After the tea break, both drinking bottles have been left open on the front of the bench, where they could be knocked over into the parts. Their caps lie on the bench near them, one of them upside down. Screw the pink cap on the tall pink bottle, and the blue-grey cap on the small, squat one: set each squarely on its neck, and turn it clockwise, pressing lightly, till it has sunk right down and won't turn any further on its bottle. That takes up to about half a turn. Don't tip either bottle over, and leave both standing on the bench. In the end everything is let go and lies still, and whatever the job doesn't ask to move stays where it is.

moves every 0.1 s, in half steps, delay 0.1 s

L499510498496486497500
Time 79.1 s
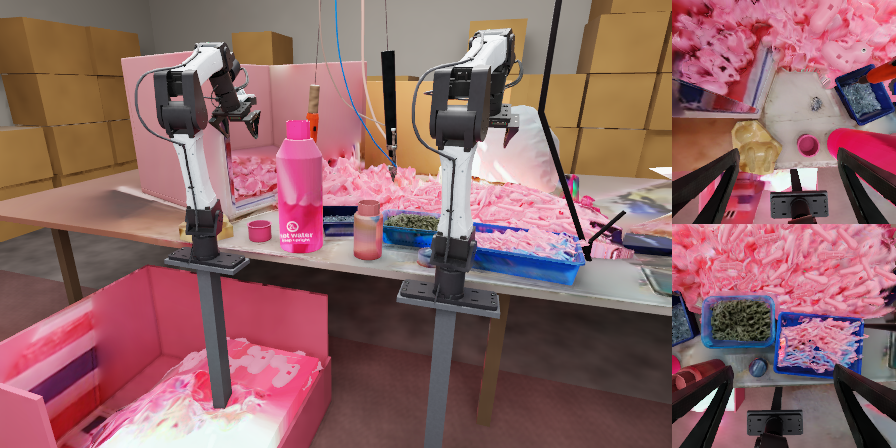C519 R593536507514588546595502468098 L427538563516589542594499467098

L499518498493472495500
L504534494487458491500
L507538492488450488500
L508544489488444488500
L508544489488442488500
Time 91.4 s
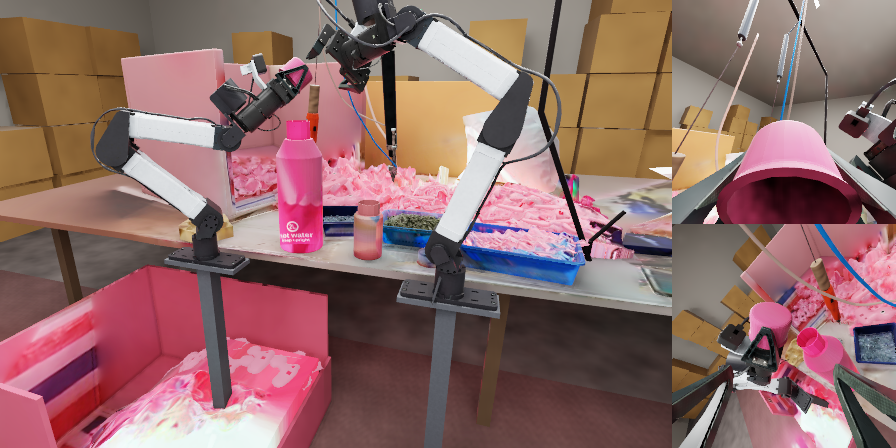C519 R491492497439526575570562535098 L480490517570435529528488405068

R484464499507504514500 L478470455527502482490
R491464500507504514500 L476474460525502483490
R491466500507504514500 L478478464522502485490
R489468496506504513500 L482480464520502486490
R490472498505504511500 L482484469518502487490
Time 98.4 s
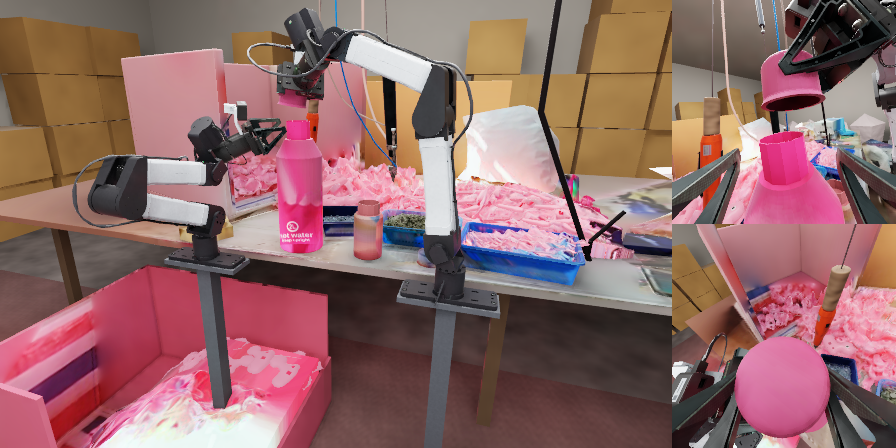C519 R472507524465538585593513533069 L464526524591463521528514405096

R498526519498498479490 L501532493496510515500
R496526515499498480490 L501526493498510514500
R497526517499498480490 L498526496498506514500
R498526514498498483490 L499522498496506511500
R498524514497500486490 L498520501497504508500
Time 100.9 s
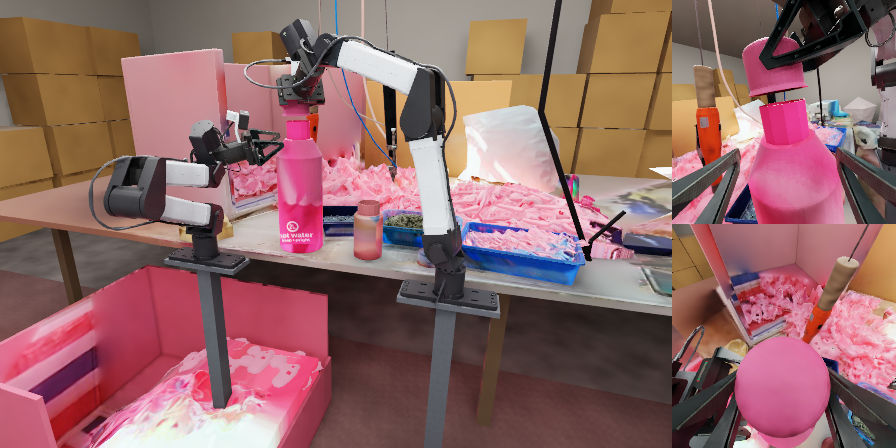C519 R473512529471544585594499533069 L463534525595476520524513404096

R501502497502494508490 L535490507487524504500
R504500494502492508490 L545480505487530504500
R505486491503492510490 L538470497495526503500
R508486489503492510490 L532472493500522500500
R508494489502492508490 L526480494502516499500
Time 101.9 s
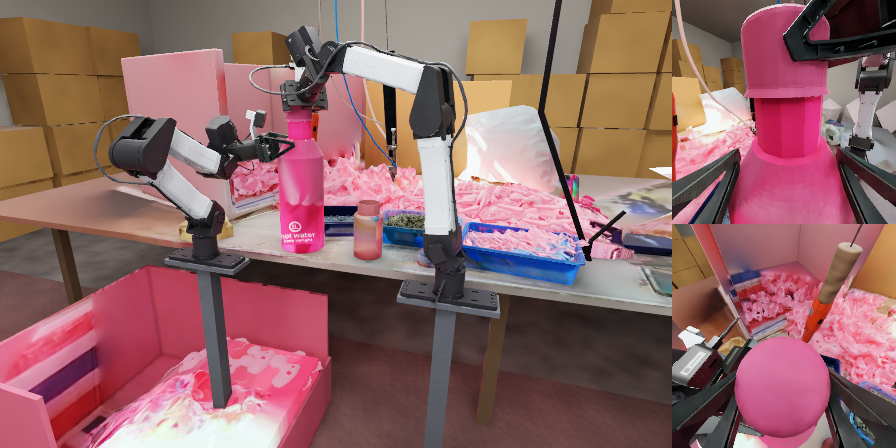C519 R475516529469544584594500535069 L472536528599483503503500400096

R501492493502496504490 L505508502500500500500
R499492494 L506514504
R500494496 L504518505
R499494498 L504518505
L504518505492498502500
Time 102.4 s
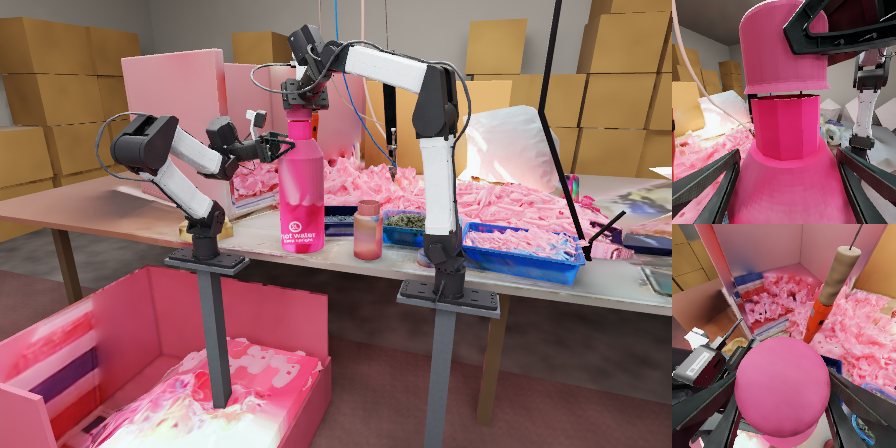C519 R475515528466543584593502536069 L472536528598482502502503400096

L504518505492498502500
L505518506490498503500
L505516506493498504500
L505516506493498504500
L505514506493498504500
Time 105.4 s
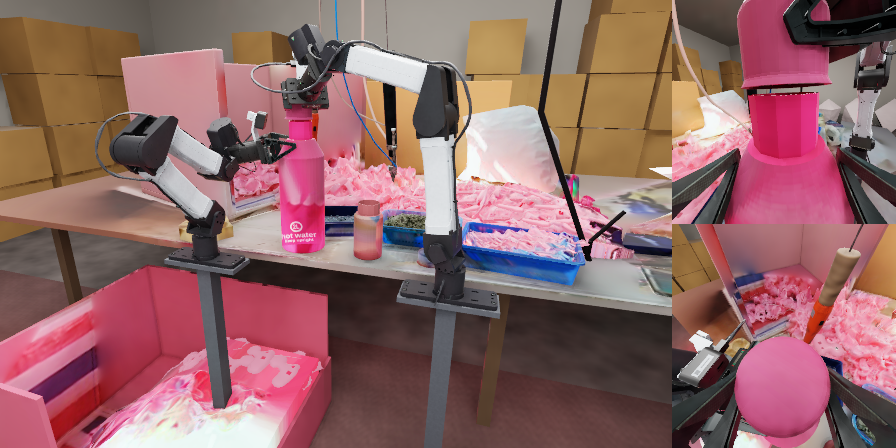C519 R475515529466543584593502536069 L473537528598482502502502400096

R508502498 L501510502
R506496499 L501510502
R504496500 L501510502
R503500501503498505490 L501510502
R501502502504498507490 L501510502
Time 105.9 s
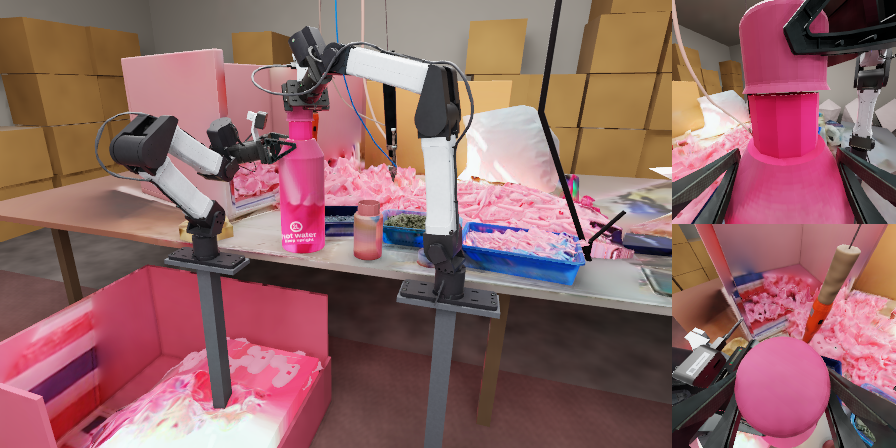C519 R475516529467542584593501536069 L473537528598482502502502400096

R495512498503494505490 L501510502
R485520496502490504490 L501510502
R479524493501474502490 L501510502
R472522489501458502490 L501510502
R473510486500444504490 L501510502
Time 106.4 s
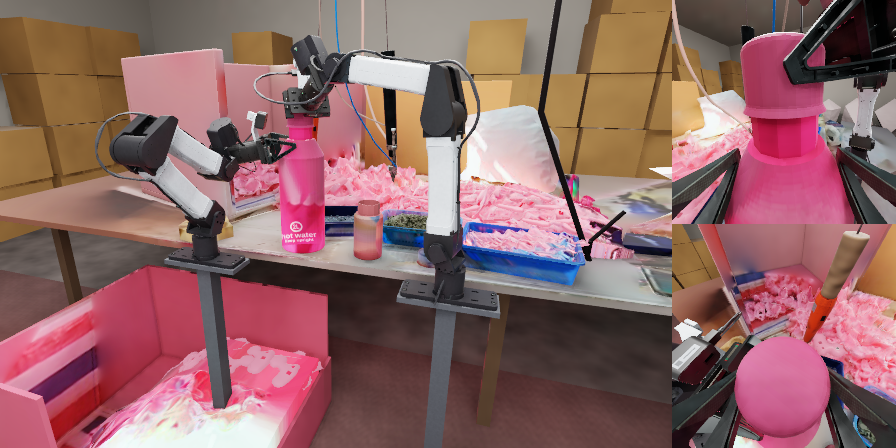C519 R475522529462543582591500542069 L473537528598482502502502400096

R472500480502438508490 L501510502
R473496477502434508490 L501510502
R474500475504432507490 L501510502
R478504477503434505490 L501510502
R483508479502438504490 L501510502
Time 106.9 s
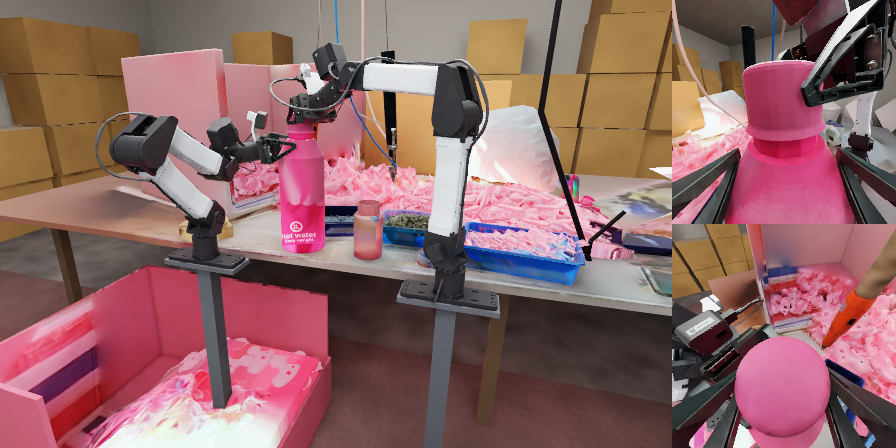C519 R475524529437543565573502569069 L473537528598482502502502400096

R488506484502452504490 L501510502
R492508488500468504490 L501510502
R494510492500480504490 L501510502
R497514495499488503490 L501510502
R498512496499494503490 L501510502
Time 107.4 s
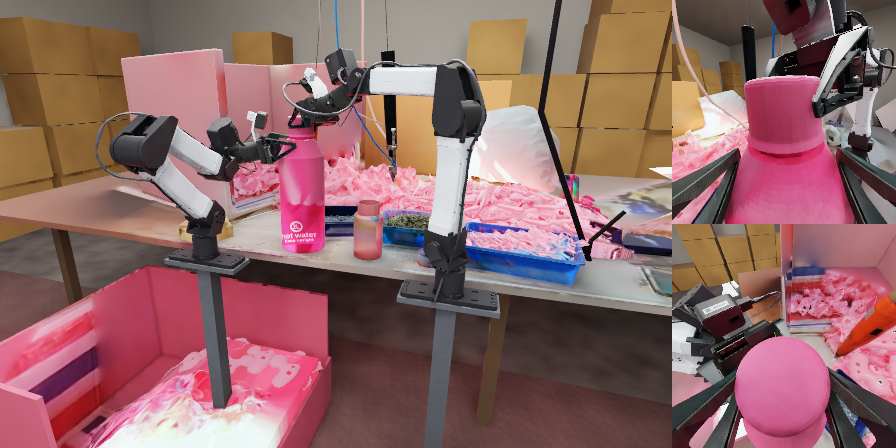C519 R475526528427542553559501580069 L473537528598481502503502400096

R501514497 L501510502
R501516497 L501510502
R501514497 L501510502
R501514497494498501490 L501510502
R501514497494498501490 L501510502
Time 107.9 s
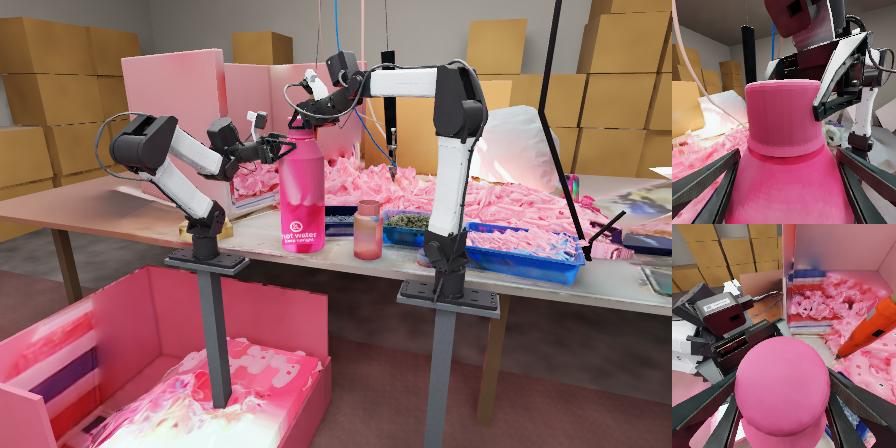C519 R475526528426541554559500581069 L473537528598481502503502400096

R501514497494498501490 L501510502
R501514497494498501490 L501510502
R501514497494498501490 L501510502
R501514497494498501490 L501510502
R501514497493500499490 L501510502
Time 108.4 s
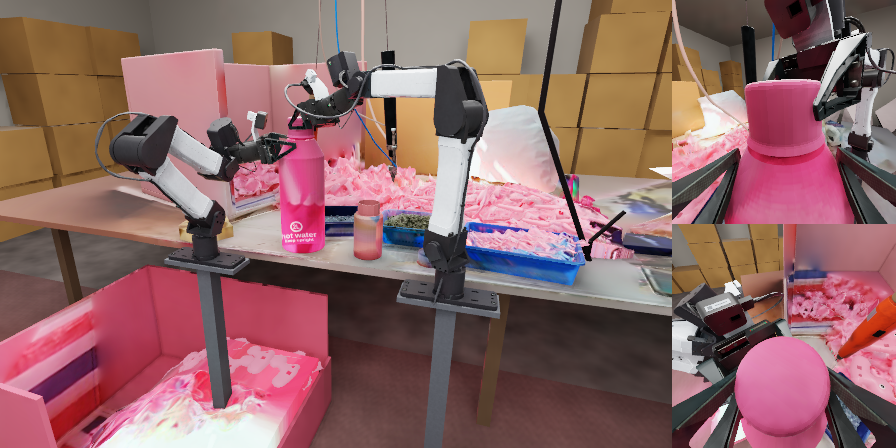C519 R475526528425540553558501581069 L473537528598481502503502400096

R501514497495500498490 L501510502
R501514497495500498490 L501510502
R501514497495500498490 L501510502
R501514497495500498490 L501510502
R501514497495500498490 L501510502
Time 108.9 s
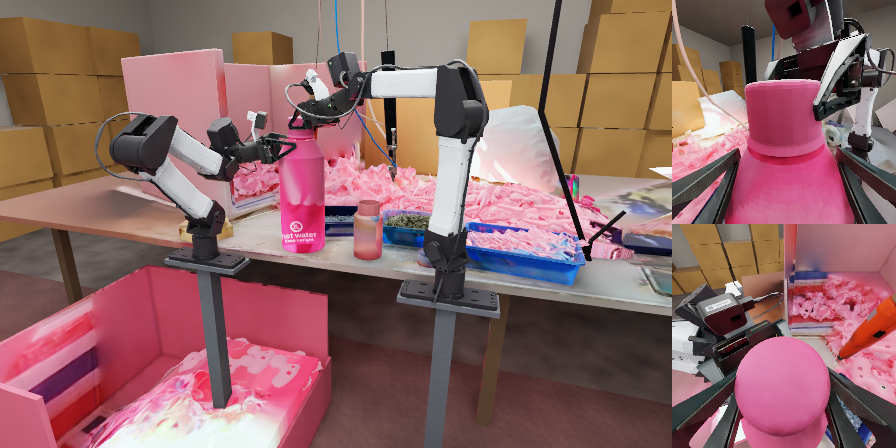C519 R475526528425539553558501581069 L473537528598481502503502400096

R507514505495514498509 L501510502
R513514514495528498500 L501510502
R517514516495542498500 L501510502
R522516518494554496500 L501510502
R525518519494560496500 L501510502
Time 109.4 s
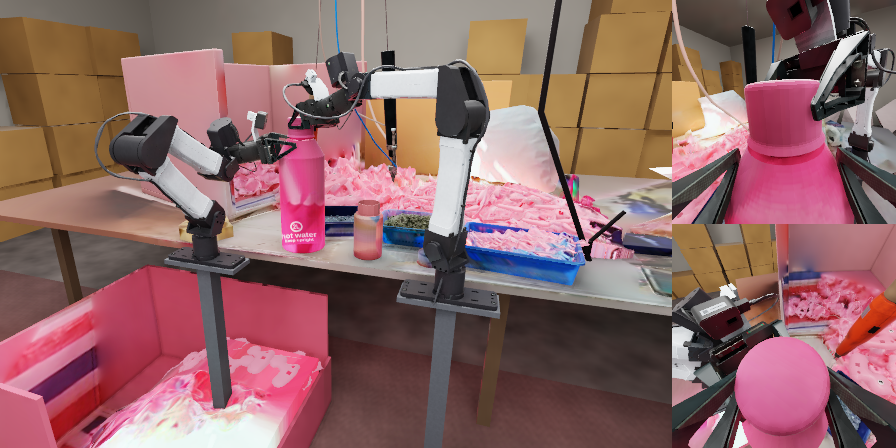C519 R475526529431539561567502574070 L473537528598481503503502400096

R528518517496564497500 L500510500
R529516515496564497500 L500512500
R529516513496564497500 L500512500
R529514510496564497500 L498510501
R530514507496566495500 L498510501
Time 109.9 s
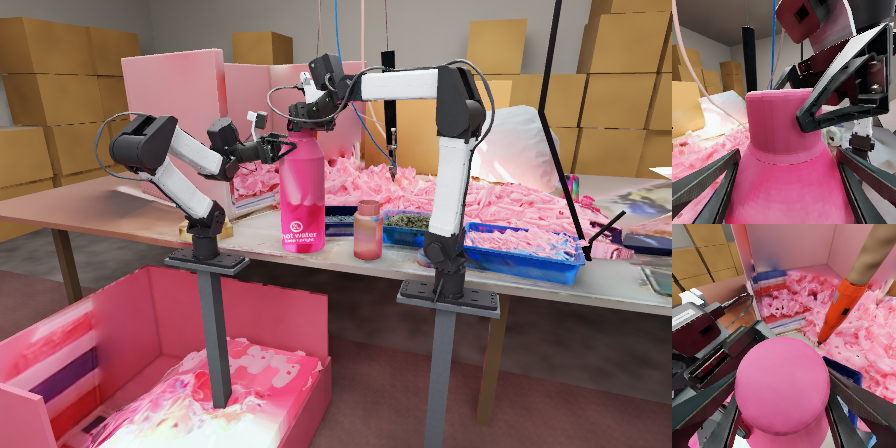C519 R475528529453539579586503550070 L473537528598481502503502400096

R532514507496566495500 L499512503
R534518506496566495500 L499510503
R534520501495564494500 L498512501
R535520499496564493500 L498510501
R534522497496562491500 L498510501
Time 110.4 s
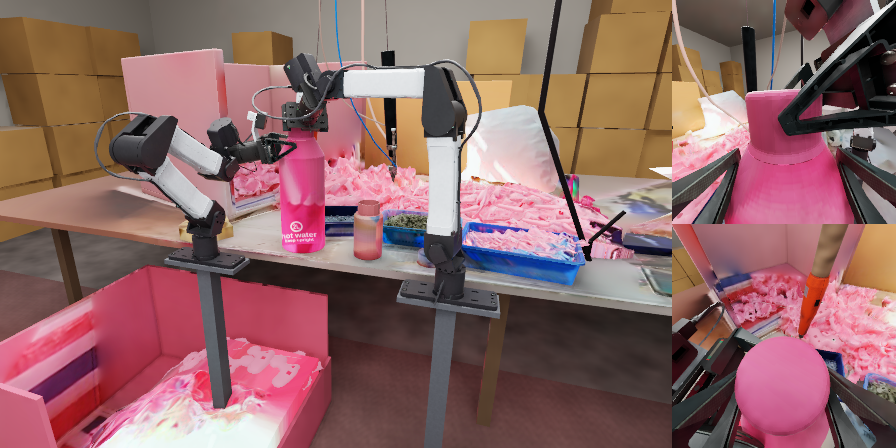C519 R476528529481540590598503520070 L473537528598481502503502400096

R533522495496560491500 L498510501
R529520495497554490500 L498510501
R523518493497546490500 L498510501
R518518496498536492500 L498510501
R513516496498528492500 L498512501
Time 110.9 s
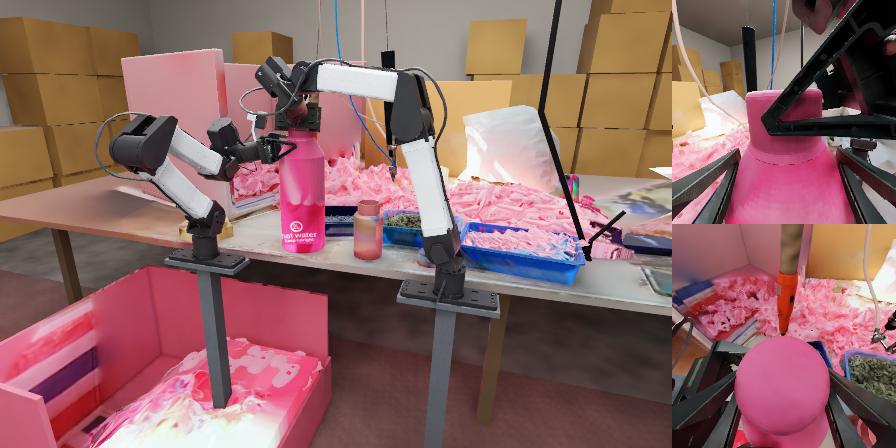C519 R476528529507541591600504491070 L473537528598481502503502400096

R506514499499518494500 L498510501
R500512500497512495500 L498510501
R500512500497508495500 L498510501
R500512500497506495500 L498512501
R500512500499504494500 L498510501
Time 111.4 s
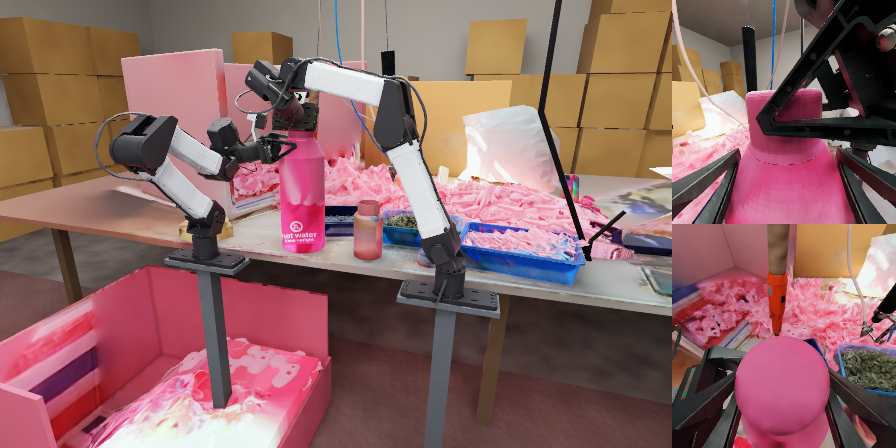C519 R477528529513541590599504484070 L473537528598481502503502400096

R500512500 L498510501
R498512501 L498512501495502503500
R500512500 L498512501
R500512500 L498510501
R498512501 L498512501495502503500
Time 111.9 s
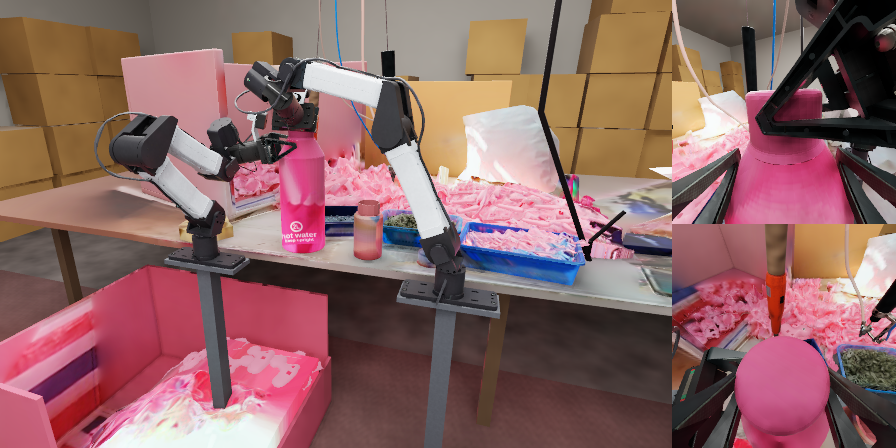C519 R477528529514540590598504482070 L473537528598481502503502400096

R500512500 L498510501495502503500
R498512501497498495500 L498510501
R498512501497498495500 L498510501
R498512501497498495500 L498510501495502503500
R498512501496498495500 L498510501
R498512501496498495500 L500510500
R498512501496498495519 L498512501495502503500
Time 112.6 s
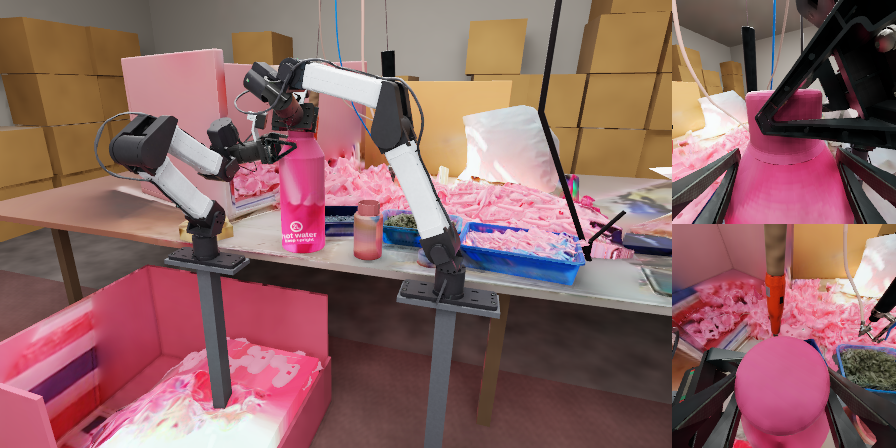C519 R477528529515540591598504482070 L473537528598481502503502400096

R498512501496498495519 L498512501495502503500
R498504501498498496511 L498510501495502503500
R496482502506498504500 L501510502495502503500
R498476501506498504500 L501510502495502504500
R498478501506498504500 L501510502495502504500
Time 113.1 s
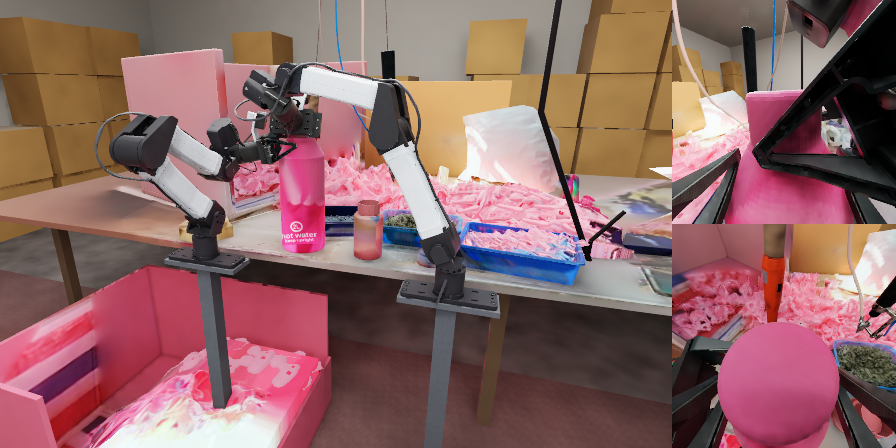C519 R477532529517543589598499482088 L473537528598481503503502400096

R492466502507494505511 L501510502495502503500
R487456504508490507511 L501510502495502503500
R484456503507482510506 L501510502495502504500
R483458502508476512500 L501510502495502504500
R487458500508468512500 L501510502495502503500
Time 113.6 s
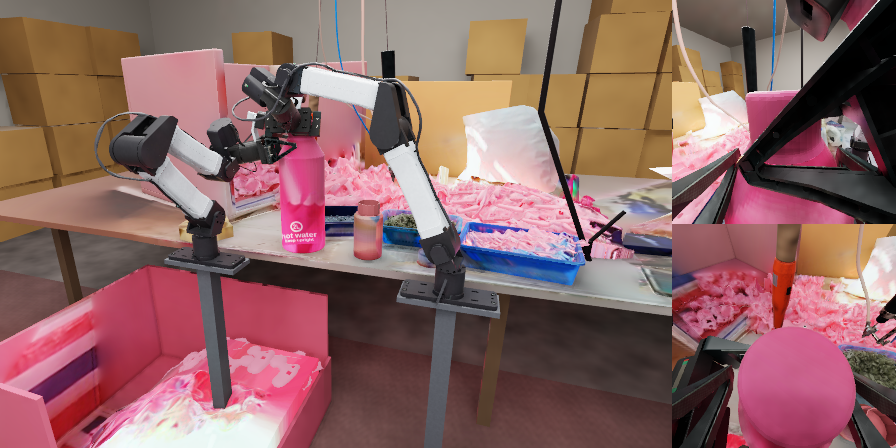C519 R475532530511543590599498489098 L473537528598481503503502400096

R482454500508460512500 L501510502495502503500
R479456502506452513500 L501510502495502504500
R476456501507448514500 L501510502495502504500
R476458496507444514500 L501510502495502503500
R475458494507442514500 L501510502495502503500
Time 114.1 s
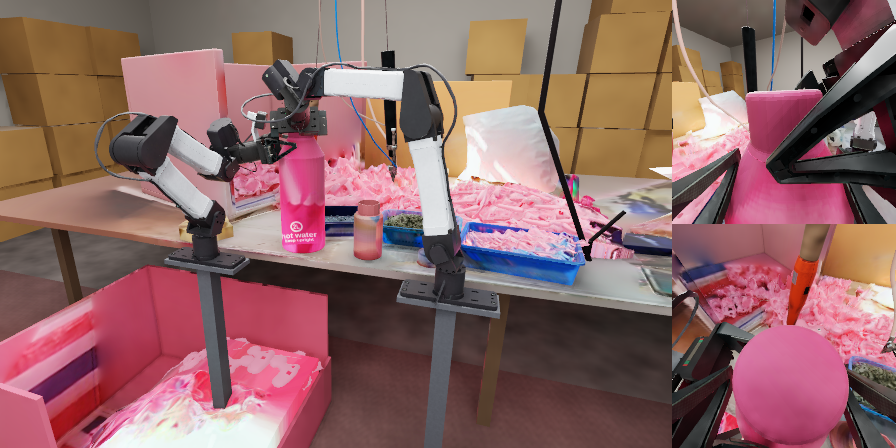C519 R475532529488545589599497515098 L473537528598481503503502400096

R474458493507440514500 L501510502495502504500
R473460491507440514500 L501510502495502504500
R474460488507438514500 L501510502495502503500
R472460485509438514500 L501510502495502503500
R473458482509438514500 L501510502495502504500
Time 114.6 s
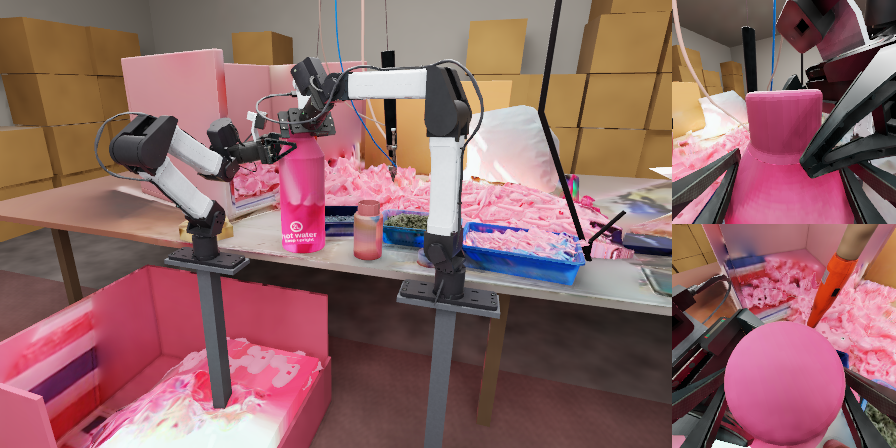C519 R475533529460547579589499546098 L473537528598481503503502400096

R474458479507436514500 L501510502495502504500
R477458480507438514500 L501510502495502503500
R479458479507438514500 L501510502495502503500
R481458480509442514500 L501510502495502504500
R484458481509446514500 L501510502495502504500
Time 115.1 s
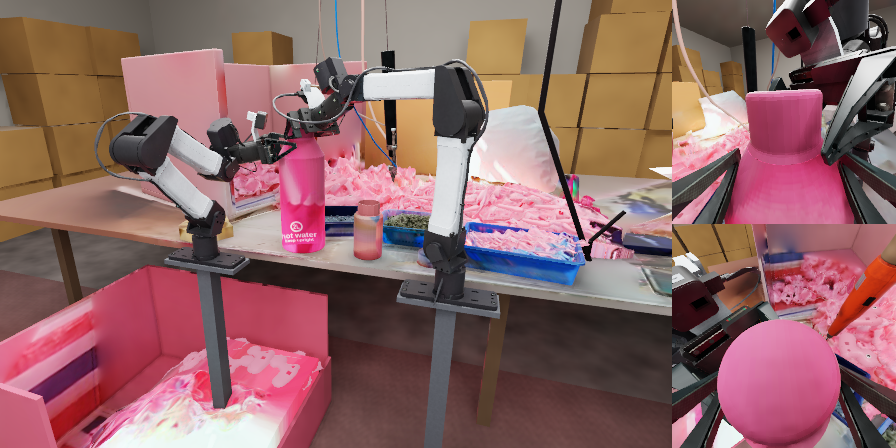C519 R476533529437548561570502571098 L473537528598481503503502400096

R487458486509460514500 L501510502495502503500
R490460489509472514500 L501510502495502503500
R491460495508482512500 L501510502495502504500
R492460497508488512500 L501510502495502504500
R492462497510492511500 L501510502495502503500
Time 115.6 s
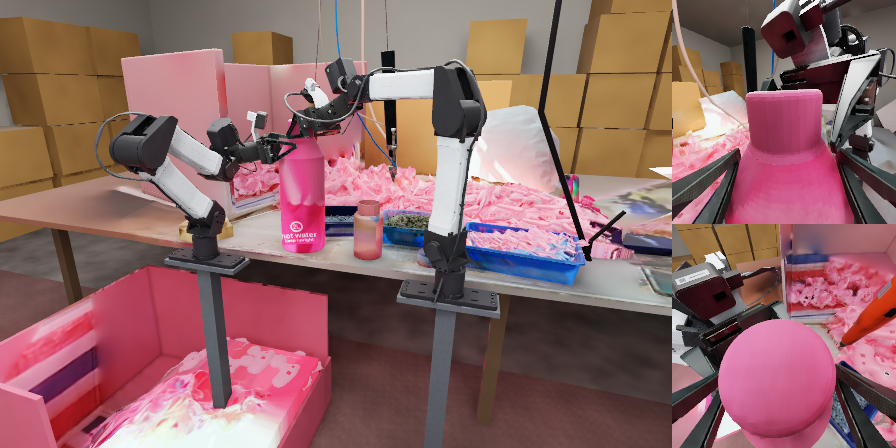C519 R476532528428547551559504580098 L473537528598481503503502400096

R492462497510494511500 L501510502495502503500
R490462498509496509500 L501510502495502504500
R490462498507496510495 L501510502495502504500
R490462498507496510495 L501510502495502504500
R492462497507496510495 L501510502495502503500
